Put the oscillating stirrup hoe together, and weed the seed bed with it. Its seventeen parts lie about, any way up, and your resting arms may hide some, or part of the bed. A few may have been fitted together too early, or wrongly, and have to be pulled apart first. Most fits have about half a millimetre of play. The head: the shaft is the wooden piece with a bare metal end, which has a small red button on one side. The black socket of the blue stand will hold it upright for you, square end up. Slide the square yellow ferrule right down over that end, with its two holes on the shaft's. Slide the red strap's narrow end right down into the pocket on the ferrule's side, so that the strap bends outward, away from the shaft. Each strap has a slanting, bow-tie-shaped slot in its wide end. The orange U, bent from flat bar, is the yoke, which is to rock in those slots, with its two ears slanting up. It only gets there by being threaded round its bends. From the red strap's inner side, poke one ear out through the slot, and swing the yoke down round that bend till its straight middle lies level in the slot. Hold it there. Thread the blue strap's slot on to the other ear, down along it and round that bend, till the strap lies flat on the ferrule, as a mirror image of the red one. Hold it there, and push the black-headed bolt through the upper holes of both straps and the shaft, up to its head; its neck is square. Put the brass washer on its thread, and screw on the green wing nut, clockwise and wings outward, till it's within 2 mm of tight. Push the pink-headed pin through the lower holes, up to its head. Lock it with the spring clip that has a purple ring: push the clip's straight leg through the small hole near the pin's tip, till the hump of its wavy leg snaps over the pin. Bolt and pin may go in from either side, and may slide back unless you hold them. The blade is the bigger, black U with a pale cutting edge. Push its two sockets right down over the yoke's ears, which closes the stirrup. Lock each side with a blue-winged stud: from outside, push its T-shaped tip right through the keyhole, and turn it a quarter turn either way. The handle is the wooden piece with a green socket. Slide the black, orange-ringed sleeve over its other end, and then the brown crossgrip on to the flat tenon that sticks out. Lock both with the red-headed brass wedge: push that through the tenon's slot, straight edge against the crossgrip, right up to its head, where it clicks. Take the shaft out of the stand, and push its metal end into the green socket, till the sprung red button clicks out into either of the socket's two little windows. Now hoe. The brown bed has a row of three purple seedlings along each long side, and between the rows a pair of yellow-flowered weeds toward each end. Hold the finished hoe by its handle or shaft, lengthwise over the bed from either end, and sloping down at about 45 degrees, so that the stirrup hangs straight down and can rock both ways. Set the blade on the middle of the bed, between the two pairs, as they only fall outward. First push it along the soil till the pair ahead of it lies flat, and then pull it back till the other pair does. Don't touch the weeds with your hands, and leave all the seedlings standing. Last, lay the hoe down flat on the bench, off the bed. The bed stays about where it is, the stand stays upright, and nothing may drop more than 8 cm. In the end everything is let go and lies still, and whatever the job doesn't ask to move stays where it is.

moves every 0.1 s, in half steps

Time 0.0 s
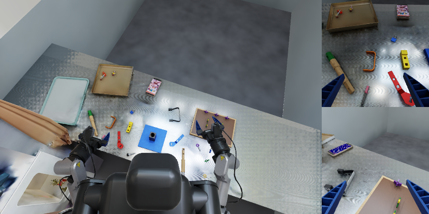C564 R573760353478528593597499524102e568749225 L415760333525556579596499471102e413752224

L521498491501518496500
L542496480505534493500
L561510487507552489500e432468491
L583524499506564487500e416468522
L593536503504568487493
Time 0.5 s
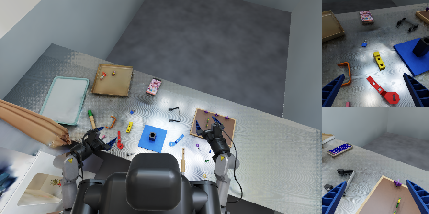C564 R573760353478528593597499524102e568749225 L431762331561548563574494433101e402747227

L600532508506570485493
L605530514506572485486e457490615
L605530516508572485489e468484634
L605534514506570485485
L609534515506568485489
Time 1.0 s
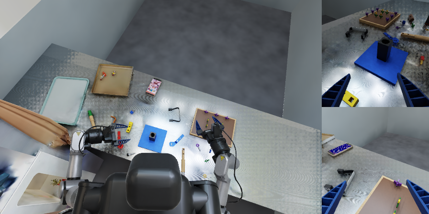C564 R573760353478528593597499524102e568749225 L458772333593534513516494401079e397745258

L603526516506562487485
L595522513505554489489e536438655
L572522508503540494487
L553524507502530498492
L542516500502522498500
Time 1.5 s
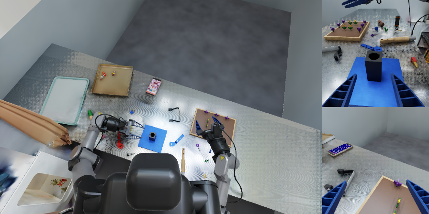C564 R573760353478528593597499524102e568749225 L478777335594525478477500403059e409733291

L531514502500516502500
L524512497500510502500
L518512496501508504500
L512506498
L504502499
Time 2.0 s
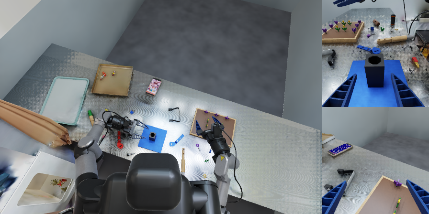C564 R573760353478528593597499524102e568749225 L483779335593525472471500404059e416728299

hold
hold
hold
hold
hold
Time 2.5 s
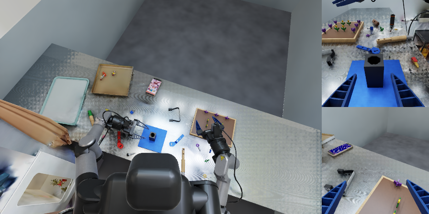C564 R573760353478528593597499524102e568749225 L483779335592525471470500405059e417727300

hold
hold
L520506495
L535510489
L536510485
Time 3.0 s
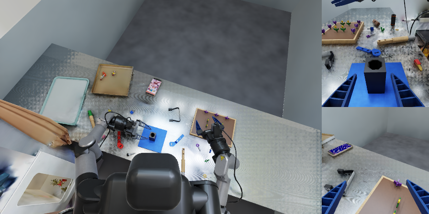C564 R573760353478528593597499524102e568749225 L488780334592525471470500405059e416728299

L527510488
L523508491
L521506489
L511504492
L507504495
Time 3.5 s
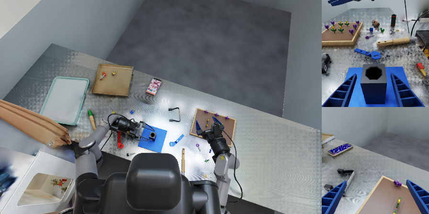C564 R573760353478528593597499524102e568749225 L493781332592525471470500405059e416729298

L508506497
L511506494
L511506494
L509504495
L509504495
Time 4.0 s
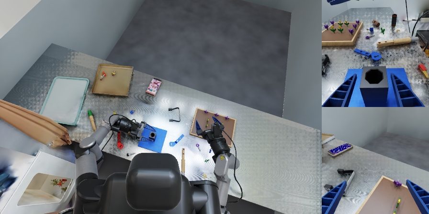C564 R573760353478528593597499524102e568749225 L495782332592525471470500404059e417730298

L507504495
L503504495e503494506
L502504498e501492506
hold
hold
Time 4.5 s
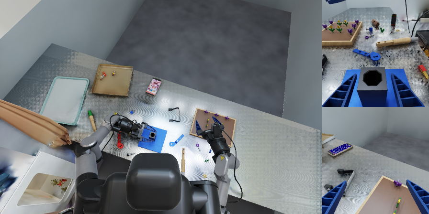C564 R573760353478528593597499524102e568749225 L496783331592525471470500405059e417729298

hold
hold
L500498500500500500460
L500500500500500500460
L500500500500500500460
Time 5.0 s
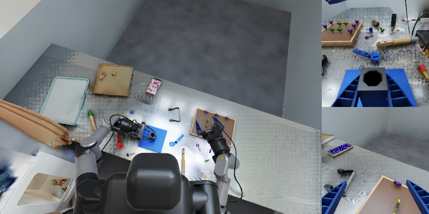C564 R573760353478528593597499524102e568749225 L496783331592525471470500405038e417729298

L500500500500500500463
L500500500500500500463
L500500500500500500463
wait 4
L500500500500496500490
L500500502500492500490
L500500502500484500490
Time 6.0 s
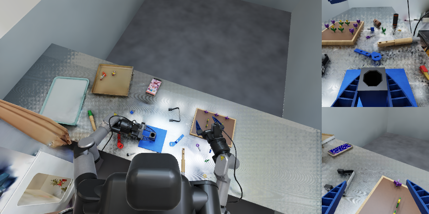C564 R573760353478528593597499524102e568749225 L496783331593526475474500403038e413729297

L501500504500478500490
L498500502500476498490
L498500502500476498490
L498500500500482500490
L498500500498486500490
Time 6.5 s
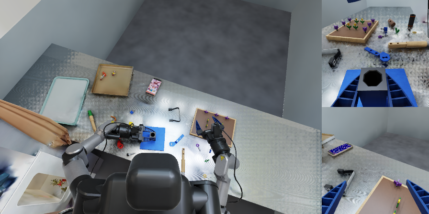C564 R573760353478528593597499524102e568749225 L496783332596526493492500400038e401730289

L500500500500492500490
hold
hold
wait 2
L498500500500500500520
L498500500500500500520
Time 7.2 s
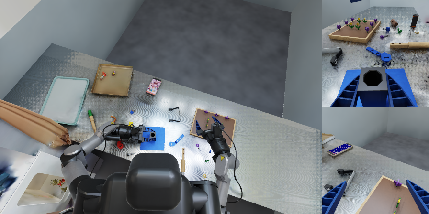C564 R573760353478528593597499524102e568749225 L496783332597526495495500400047e399730288

L500500500500500500517
hold
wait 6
L498500500
L492498499
L484496500
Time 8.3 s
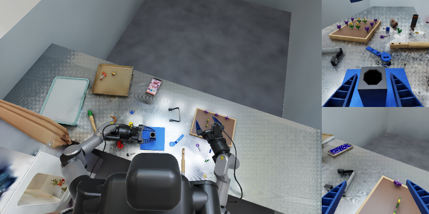C564 R573760353478528593597499524102e568749225 L495782332597526495495500400057e398729288

L464490503
L448486503
L442486506
L448486503
L470492504
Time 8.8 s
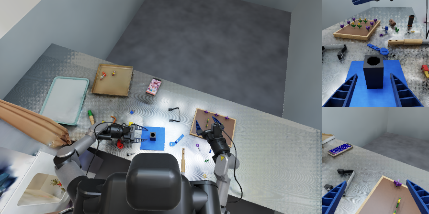C564 R573760353478528593597499524102e569749225 L483779333597526495495500400057e393726286

L490498501
hold
hold
R495500477501486492500
R489500453502470484500
R490514441500456472500
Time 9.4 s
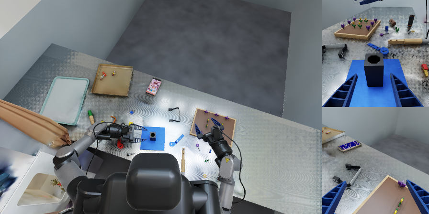C564 R570759347465529589591490539102e574746222 L483779333597526495495500400057e393726285

R484520440499446466500
R480522442499442466500
R478520444501442465500
R477518451501442465492
R475518453501442465492
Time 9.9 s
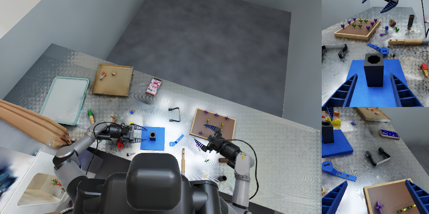C564 R564764332435545561550465579097e590736226 L483779333597526495495500400057e392726285

R471518454501440465487
R471518454502440467491e562442540
R472518455504440467488e562434542
R473526451501440464491
R469524450501438465487
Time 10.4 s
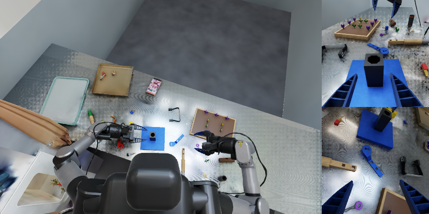C564 R556770319429566523489457590078e603723237 L483779333597526495495500400057e392726285

R469520454503438465491
R470522456503438465487e533438562
R470522456503436465491e531434566
R473526451501438464487
R469524452503438465491
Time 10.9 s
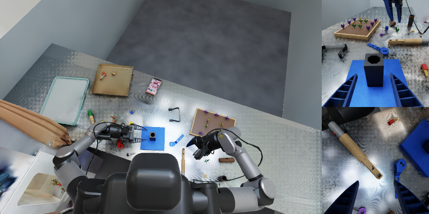C564 R549777306451586489431469565058e608713253 L483779333597526495495500400057e392726285

R467524454503436465495e491478578
R468524456503436465500e486474589
R472528455503438465500
R472532455502440467500
R477534463501452476500
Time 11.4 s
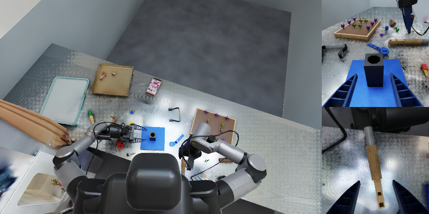C564 R542785295489596474402494519055e603708274 L483779333597526495495500400057e392726285

R484534474501466482500
R492520485501484492500
R495504495500494498500
hold
hold
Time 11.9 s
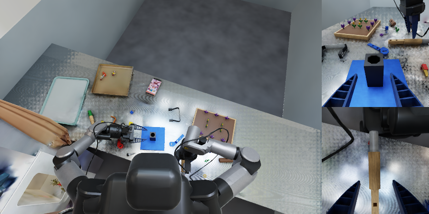C564 R540788292498597474400500508055e599708280 L483779333597526495495500400057e392726285

hold
hold
R501512496500500500486
R503526492500500500486
R502530488498500500492
R502526488e501482508
